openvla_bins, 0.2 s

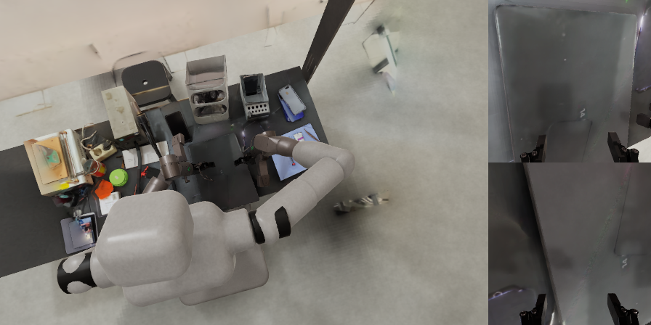R 2 4 1403, -34 29 89, -92 9 -38, 69. L -167 25 1369, 41 1 91, 85 -37 -38, 70. Camera 1449, 0 -21 -98

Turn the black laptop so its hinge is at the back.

128 128 128 128 128 128 255 128 134 130 124 128 130 255
